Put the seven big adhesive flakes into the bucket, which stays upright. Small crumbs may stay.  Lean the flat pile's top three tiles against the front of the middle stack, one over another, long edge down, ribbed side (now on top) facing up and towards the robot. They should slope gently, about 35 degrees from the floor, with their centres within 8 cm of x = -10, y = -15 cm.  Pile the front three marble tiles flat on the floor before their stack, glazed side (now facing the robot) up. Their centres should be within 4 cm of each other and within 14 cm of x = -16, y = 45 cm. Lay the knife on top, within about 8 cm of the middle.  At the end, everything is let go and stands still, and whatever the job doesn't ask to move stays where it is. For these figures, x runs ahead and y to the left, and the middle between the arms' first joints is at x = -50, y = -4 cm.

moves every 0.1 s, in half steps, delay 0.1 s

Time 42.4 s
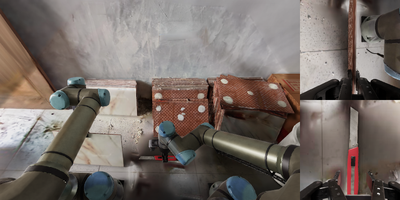C548 R517719328500600500502500600056 L406680342496590456494456410021

L504528549490500498529
L507554583486500498516
L509570596484500499500
L507594601483500502500
L506604595486500503500
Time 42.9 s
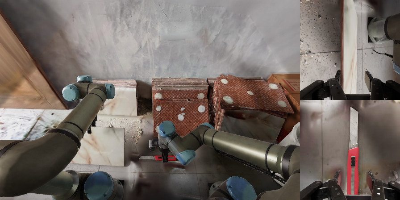C548 R517719328500600500502500600056 L408692359497585447494447415050

L505614580492500502500
L506618566
L503614547
L503606534
L502586519
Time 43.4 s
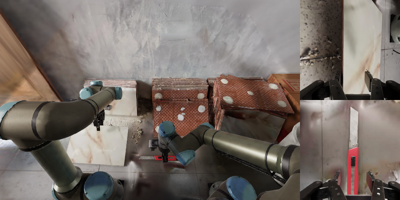C548 R517719328500600500502500600056 L409717373496583445494445417050

L501574511
L501544506
L501524506
L502506508
L501504511
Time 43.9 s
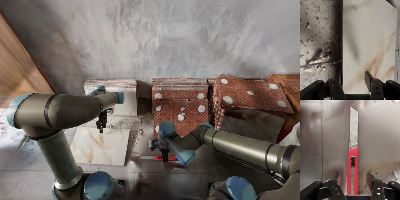C548 R517719328500600500502500600056 L409726376496583445494445417050

L502502517
L502500521
L502488526
L502478526
L502482517
